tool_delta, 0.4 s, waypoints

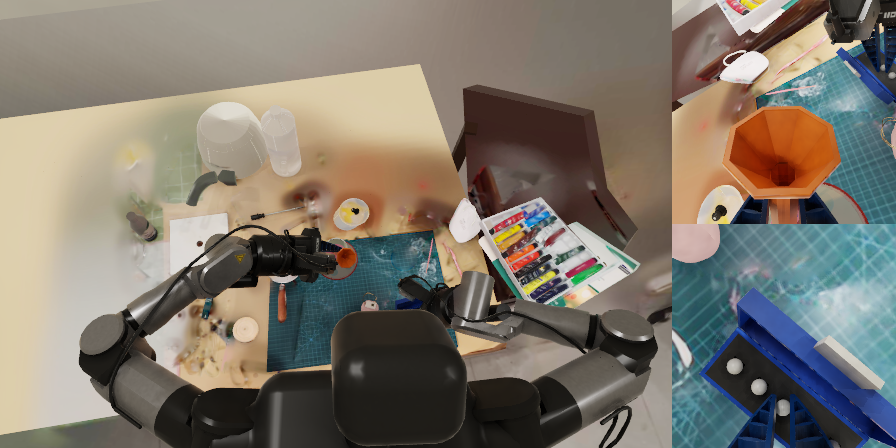R 208 1190 256, -24 96 15, 54 0 84, 8. L 4 1029 360, 85 50 18, -7 44 -89, 16. Camera 1217, -1 92 39, 100 1 0

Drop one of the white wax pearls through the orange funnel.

R510499475500502499493 L500500500500500500484
